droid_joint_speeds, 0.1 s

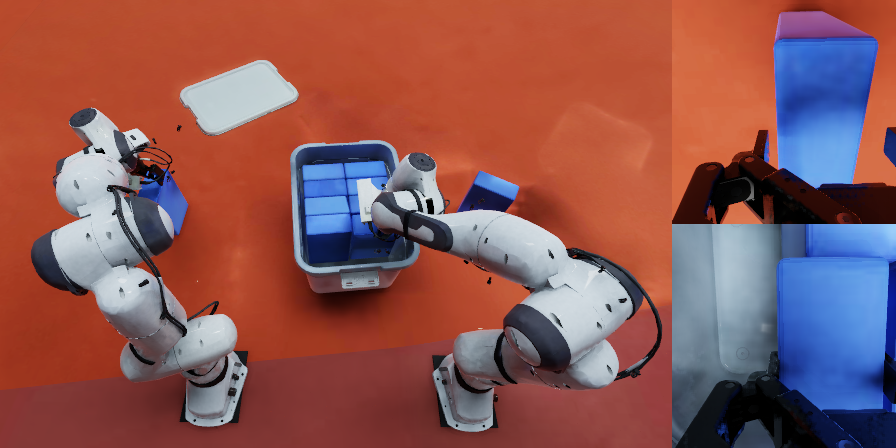R joints 1 -12 31 -140 22 136 98, 411 -99 232, 6 21 -98, 99 11 9, 71. L joints 19 8 9 -116 -9 132 33, 549 660 240, 16 -1 -99, 2 100 0, 88. Camera -179 42 1210, 52 -1 -86, 2 -100 3

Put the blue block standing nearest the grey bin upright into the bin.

[-0.02, 0.16, 0.03, -0.03, -0.04, 0.16, 0.01, 0.64, 0.00, 0.15, -0.01, -0.06, -0.06, 0.21, 0.05, 0.00]
